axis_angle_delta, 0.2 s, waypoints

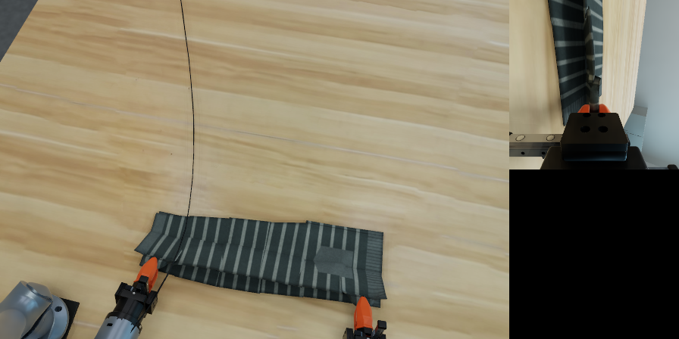R 150 -189 65, 89 4 -45, 45 1 89, 12. L 143 219 64, 89 -4 -45, 45 -3 89, 12. Camera 28 -7 918, 38 8 -92, 20 -98 0

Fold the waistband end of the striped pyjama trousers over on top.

right position: -0.2 0.0 -0.3; rotation: -0.06 1.00 0.01 1.4; gripper: 0.0
left position: -0.3 0.0 -0.4; rotation: -0.08 1.00 0.03 1.5; gripper: 0.0
